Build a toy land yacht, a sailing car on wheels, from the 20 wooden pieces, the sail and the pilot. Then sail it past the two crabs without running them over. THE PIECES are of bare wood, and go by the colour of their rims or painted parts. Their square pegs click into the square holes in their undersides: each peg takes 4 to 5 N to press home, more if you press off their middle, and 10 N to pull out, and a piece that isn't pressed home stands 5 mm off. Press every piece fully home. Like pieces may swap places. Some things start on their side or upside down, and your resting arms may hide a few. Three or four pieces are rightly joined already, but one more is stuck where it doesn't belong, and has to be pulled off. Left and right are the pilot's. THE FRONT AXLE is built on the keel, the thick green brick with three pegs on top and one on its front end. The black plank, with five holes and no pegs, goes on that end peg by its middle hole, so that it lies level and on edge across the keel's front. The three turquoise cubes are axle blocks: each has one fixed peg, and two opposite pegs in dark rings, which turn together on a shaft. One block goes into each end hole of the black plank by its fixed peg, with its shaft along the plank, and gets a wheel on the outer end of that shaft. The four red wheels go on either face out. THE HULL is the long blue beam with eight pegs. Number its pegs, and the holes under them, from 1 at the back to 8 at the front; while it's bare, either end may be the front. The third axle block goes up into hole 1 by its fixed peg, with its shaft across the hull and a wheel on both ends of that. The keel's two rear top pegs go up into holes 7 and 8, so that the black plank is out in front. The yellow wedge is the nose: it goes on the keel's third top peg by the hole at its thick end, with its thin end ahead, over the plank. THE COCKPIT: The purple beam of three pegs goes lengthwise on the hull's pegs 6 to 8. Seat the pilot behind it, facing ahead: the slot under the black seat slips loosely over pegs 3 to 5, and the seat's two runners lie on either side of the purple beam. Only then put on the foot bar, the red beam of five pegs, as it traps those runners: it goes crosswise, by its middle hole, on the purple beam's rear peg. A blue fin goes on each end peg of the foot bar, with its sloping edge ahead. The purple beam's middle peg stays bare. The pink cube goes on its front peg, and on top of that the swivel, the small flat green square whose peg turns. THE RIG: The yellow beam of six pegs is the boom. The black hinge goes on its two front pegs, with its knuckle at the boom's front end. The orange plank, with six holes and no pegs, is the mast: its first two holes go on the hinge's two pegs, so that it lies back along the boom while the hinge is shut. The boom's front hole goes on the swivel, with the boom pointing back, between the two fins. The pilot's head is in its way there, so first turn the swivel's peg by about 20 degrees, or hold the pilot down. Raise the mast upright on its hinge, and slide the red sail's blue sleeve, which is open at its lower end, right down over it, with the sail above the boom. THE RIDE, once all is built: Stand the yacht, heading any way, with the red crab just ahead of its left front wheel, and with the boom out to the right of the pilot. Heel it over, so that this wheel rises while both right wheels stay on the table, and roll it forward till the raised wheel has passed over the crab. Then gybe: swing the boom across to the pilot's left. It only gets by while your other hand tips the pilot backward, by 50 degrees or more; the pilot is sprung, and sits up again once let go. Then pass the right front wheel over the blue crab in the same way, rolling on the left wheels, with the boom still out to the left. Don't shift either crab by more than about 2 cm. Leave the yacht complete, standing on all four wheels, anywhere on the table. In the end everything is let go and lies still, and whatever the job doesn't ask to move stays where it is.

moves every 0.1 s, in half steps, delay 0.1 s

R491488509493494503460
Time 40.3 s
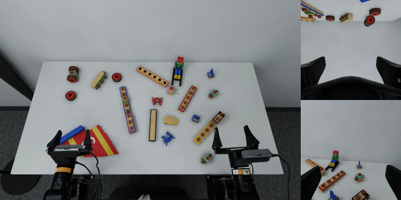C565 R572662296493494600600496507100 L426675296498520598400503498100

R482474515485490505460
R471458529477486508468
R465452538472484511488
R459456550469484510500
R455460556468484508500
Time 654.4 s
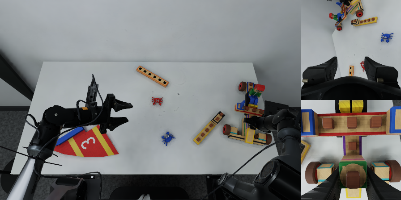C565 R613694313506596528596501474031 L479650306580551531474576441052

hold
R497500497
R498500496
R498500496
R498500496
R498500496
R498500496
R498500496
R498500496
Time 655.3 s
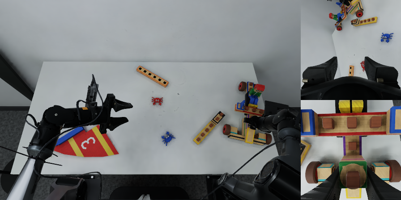C565 R613694313506596528597502474031 L479650306580551531474576441052

hold
hold
hold
hold
hold
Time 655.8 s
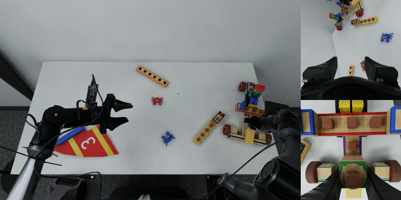C565 R613694313506596528597502474031 L479650306580551531474576441052

R500500500500500500523
R500500500500500500523
R501500502500500500515
hold
R502498504
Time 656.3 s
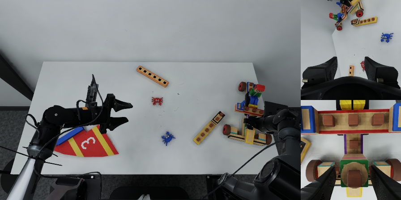C565 R612694313505596527597503474052 L479650306580551531474576441052

R502496504
R502496504
R502496504
R502496504
R502496504
R501496502
hold
R499468494
R498438486
R492408477507500501500
R484394470512498501500
R477422478525494502500
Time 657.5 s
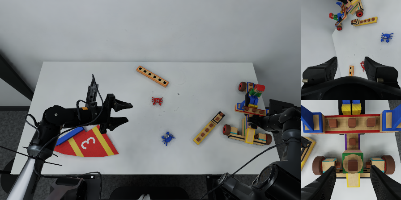C565 R612685311504596528597503474052 L479650306580551531474576441052

R474456490537490503500
R478480499544492500472
R484488503546496494472
R500486504547502487485
R510482502546508481500
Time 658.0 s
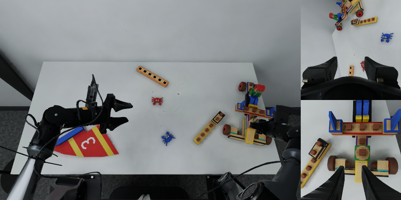C565 R608677307501586550597511480025 L479650306580551531474576441052

R519488502543510478500
R523492503538514476500
R521500508525510482500
R518504510512508488500
R513506509506506493500
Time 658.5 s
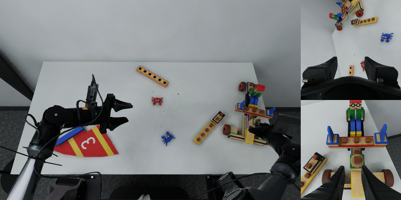C565 R610676308513571569597505476025 L479650306580551531474576441052

R509512509505504496500
R505516511
R505518511
R503514507
R502510504
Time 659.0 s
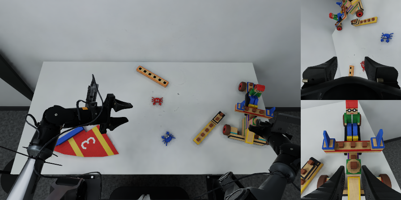C565 R612677310516568571597503475025 L479650306580551531474576441052

R501508502
R502508499
R502506499
R502506499
R500506500
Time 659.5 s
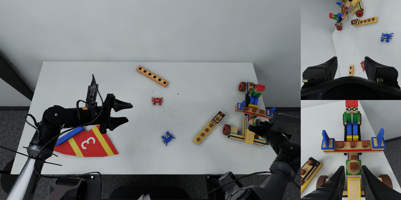C565 R612678310516569571597503475025 L479650306580551531474576441052

R500506500
R500506500
R502506499
R501506497
R501506497
R500506500
R500506500
R500506500
R501506497
R501506497
R500506500
R500506500
R499506498
R501506497
R502506499
R500506500
R500506500
R501506497
R501506497
R500506500
R501514506
R502520510498504501500
R503518507
R503518507
R504520509
R504518509
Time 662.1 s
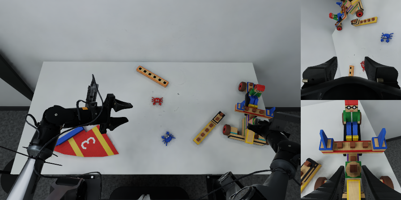C565 R612680312516569570597503475025 L479650306580551531474576441052

R504518509
R502518510
R501514506
R502512504
R501512502
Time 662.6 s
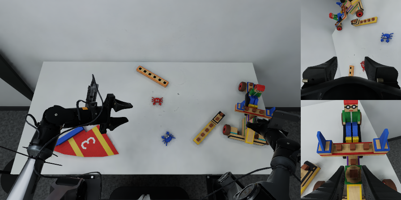C565 R613682314516569570597503474025 L479650306580551531474576441052

R501512502
R500510500
R501508497
R501508497
R499508498
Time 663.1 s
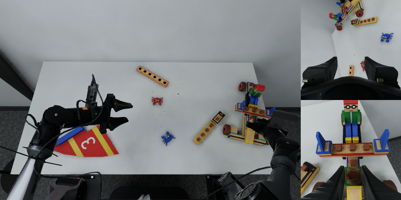C565 R613683315517569571597503474025 L479650306580551531474576441052

R499508498
R501506497499502498476
R500508496499502498476
R498508496500502500489
R498508496498500501489
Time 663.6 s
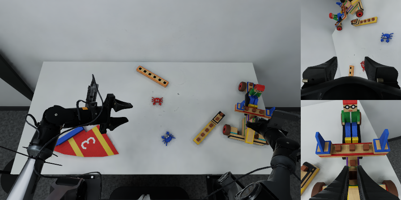C565 R613683315517569571596503474012 L479650306580551531474576441052

R498508496498500501489
R498508496
R497506497
R497506497
R497508497
R497508497
R497506497
R497506497
R497508497
R497508497
R497506497
R497506497
R497508497
R497506497
R497506497
R497508497
R497508497
R497506497
R497506497
R497508497
R497508497
R497506497
R497506497
R497508497
R497508497
R497506497
R497504499500488500490
R496502500500478500490
R497500499499468498490
R496502500499464498490
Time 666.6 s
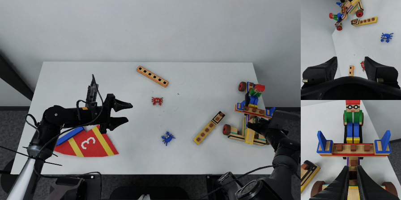C565 R613683314512569572598503480012 L479650306580551531474576441052

R496502500499462498490
R496500500499462498490
R495502498499462498490
R495500498500462500490
R495500498500474500490
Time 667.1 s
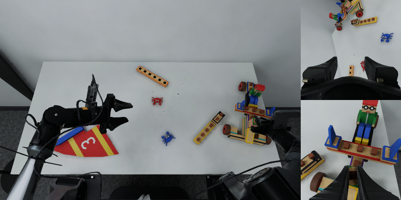C565 R613683314494569572600504505012 L479650306580551531474576441052

R495502498500486500490
R497502497
R497500497
R497500497500496500514
R497502499500498500513
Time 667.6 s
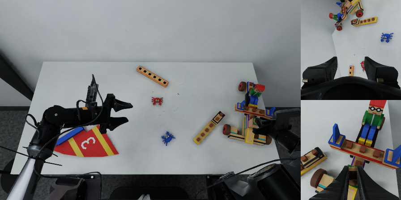C565 R613683314489569572599503512013 L479650306580551531474576441052

R497502499500498500510
hold
hold
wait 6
R498480481499496498500
R498460461498492495500
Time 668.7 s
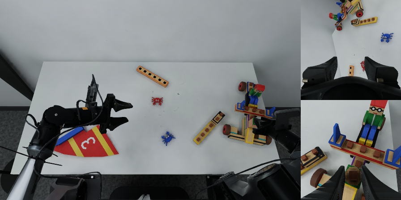C565 R613683314488569572599503514024 L479650306580551531474576441052

R487460471493482485500
R476470487491472476500
R471484500489468472500
R470488507489464470500
R471490509490464467529
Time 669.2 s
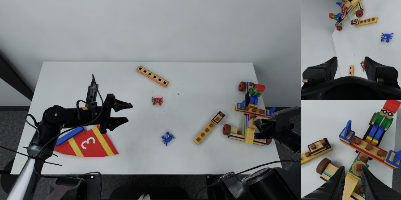C565 R610679310484574566596494529024 L479650306580551531474576441052

R474490510491462465529
R476492511492464464515
R481492511492464464500
R483494512494464463500
R485494511495464465500
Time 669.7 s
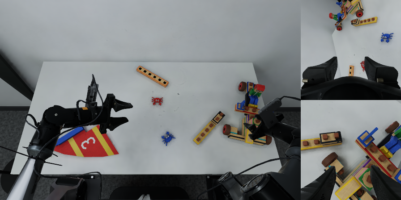C565 R602679311481582554581482556053 L479650306580551531474576441052

R486494513495464465500
R487494515497464464500
R487496515497462464500
R487496515498462466500
R486498517498462466500
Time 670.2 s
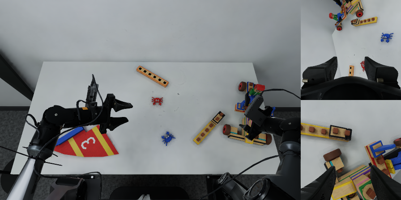C565 R597681311484589543557473577053 L479650306580551531474576441052

R487500519498462468500
R487504519498462468500
R485506520497460469500
R485512520495460469500
R483514521496460471500
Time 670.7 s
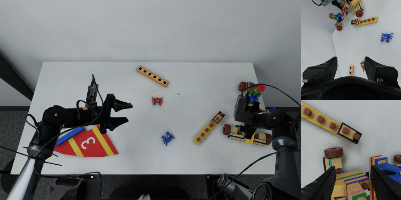C565 R592683313490593534527469591053 L479650306580551531474576441052

R483518521496460473500
R482518524496458473500
R480522523496458473500
R479524521495458474500
R476528520495458476500
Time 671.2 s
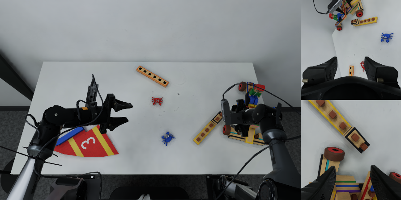C565 R588688314496597526494474596053 L479650306580551531474576441052

R475530518494458477500
R474534514492458477500
R472538511492456477500
R471540509490456478500
R473538508491458480500
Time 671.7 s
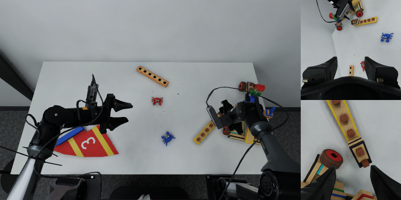C565 R582695316504598518462485591053 L479650306580551531474576441052

R481528506496470486500
R485524505497474488500
R485522505498478490500
R485522505498478490500
R485518507498482492500
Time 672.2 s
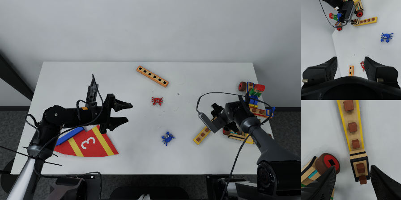C565 R579701316510599512444495583053 L479650306580551531474576441052

R487516506499482494500
R487516506499484494500
R488516503499484494500
R488514503499484494500
R491510504501490497500
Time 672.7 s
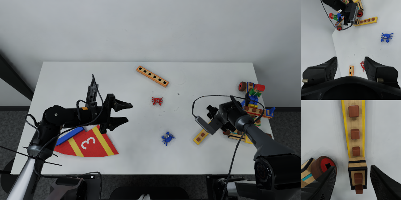C565 R577704315513599510436501577053 L479650306580551531474576441052

R494506505504492498500
R496502506504496500500
R496502506
R496502506
R496502506
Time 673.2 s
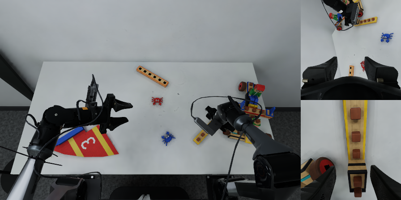C565 R577705315514599510434502575053 L479650306580551531474576441052

R496502506
R495502504
R495502504
R497500503
R497500503
R497500503
R497500503
R497500503
R497500503
hold
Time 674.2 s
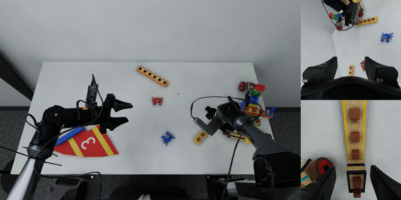C565 R577705316514598511434501575053 L479650306580551531474576441052

hold
hold
hold
hold
R501514506500498500500
R501526511
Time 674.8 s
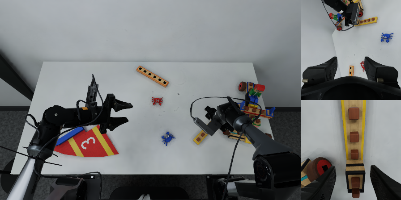C565 R577705316514598512433501574053 L479650306580551531474576441052

R502526510500496500500
R503526507
R504524505
R506524504
R507522501
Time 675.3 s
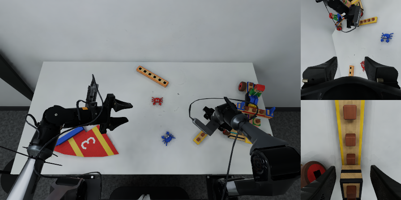C565 R576710318513598512431500572053 L479650306580551531474576441052

R507522501
R507520501
R507518501
R507516501
R505512502
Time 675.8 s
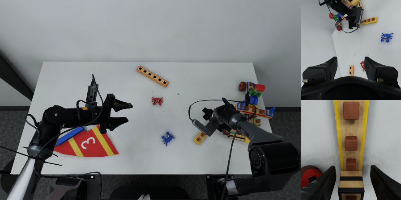C565 R577713318513598513430500571053 L479650306580551531474576441052

R504508500
R506504499
R506504499
R505504498
R504502498
R504502498498502501464
R504502498498502501464
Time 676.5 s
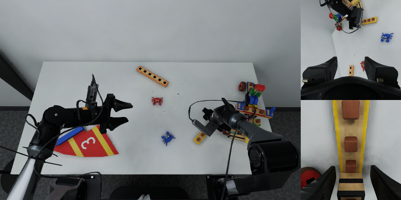C565 R577714318513598513430500571045 L479650306580551531474576441052

R504502498498502501479
R504502498498504501487
R504502498498504501487
R504502498498504501487
R504502498
R504502498
R504502498
R504502500
R504502500
R504502500
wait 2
R497500503498512501490
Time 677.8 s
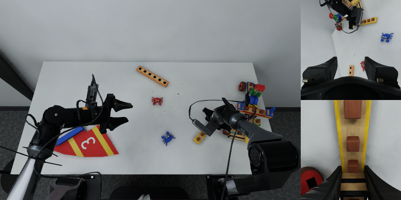C565 R577714318513598513431500572031 L479650306580551531474576441052

R494498505499522503490
R485494511497534503490
R480490509497540503490
R476486509497544503490
R472484511498546505490
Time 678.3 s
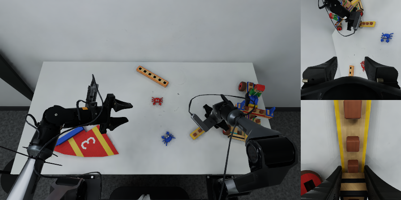C565 R576714320514599509445500584031 L479650306580551531474576441052

R471482513500546504490
R470482511500546504490
R469482510499546503490
R468482508499546503490
R468482506499548503490
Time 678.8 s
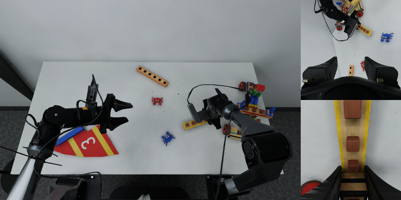C565 R570711323514599504474500597031 L479650306580551531474576441052

R468482506498548501490
R467482504498546501490
R467480504498546501490
R464480503500546500490
R464480503499546498490
